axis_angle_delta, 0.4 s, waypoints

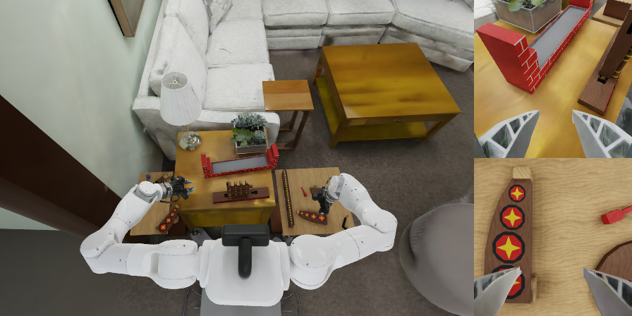R 354 -438 56, 1 11 -99, 99 -11 0, 72. L 439 265 152, 45 -58 -68, -79 -61 0, 34. Camera -98 8 1389, 50 1 -87, 0 -100 -1

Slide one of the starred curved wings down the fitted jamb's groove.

right position: -5.6 0.5 -0.5; rotation: 1.00 -0.04 -0.09 9.9; gripper: 7.1
left position: 0.0 0.0 0.0; gripper: 3.5
